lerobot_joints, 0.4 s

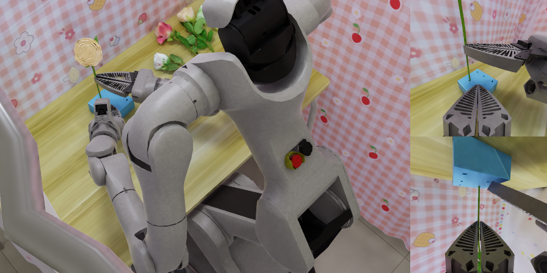R joints -9 -38 -116 -88 -147 -46 55, 501 47 154, 85 53 0, -53 85 -1, 4. L joints 78 20 9 -119 0 27 -24, 458 58 57, 67 -53 -53, -62 -78 0, 0. Base. Camera -427 523 1356, 39 -39 -84, -70 -71 0
{"right_j1.pos": -9.2, "right_j2.pos": -37.6, "right_j3.pos": -116.1, "right_j4.pos": -87.8, "right_j5.pos": -147.0, "right_j6.pos": -46.0, "right_j7.pos": 54.8, "right_grip.pos": 3, "left_j1.pos": 78.1, "left_j2.pos": 19.6, "left_j3.pos": 8.6, "left_j4.pos": -119.3, "left_j5.pos": -0.3, "left_j6.pos": 27.1, "left_j7.pos": -24.5, "left_grip.pos": 0, "forward.pos": 0.0, "left.pos": 0.0, "turn_left.pos": 0.0}

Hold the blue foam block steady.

{"right_j1.pos": -9.7, "right_j2.pos": -37.0, "right_j3.pos": -115.9, "right_j4.pos": -86.3, "right_j5.pos": -146.9, "right_j6.pos": -46.7, "right_j7.pos": 54.4, "right_grip.pos": 0, "left_j1.pos": 78.1, "left_j2.pos": 19.6, "left_j3.pos": 8.6, "left_j4.pos": -119.3, "left_j5.pos": -0.3, "left_j6.pos": 27.1, "left_j7.pos": -24.5, "left_grip.pos": 0, "forward.pos": -0.2, "left.pos": 0.0, "turn_left.pos": 0.0}
